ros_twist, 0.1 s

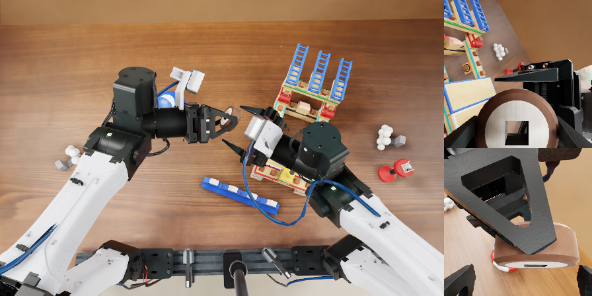R 280 -5 248, 55 81 -20, 82 -47 33, 76. L 283 12 269, 15 -95 -26, -50 -30 81, 51. Camera 61 29 780, 30 -1 -95, -2 -100 0

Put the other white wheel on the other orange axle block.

right_twist: {linear: {x: 0.000, y: -0.001, z: -0.003}, angular: {x: 0.00, y: 0.00, z: 0.00}}
right_gripper: {position: 0.076}
left_twist: {linear: {x: 0.000, y: 0.000, z: 0.000}, angular: {x: 0.00, y: 0.00, z: 0.00}}
left_gripper: {position: 0.010}
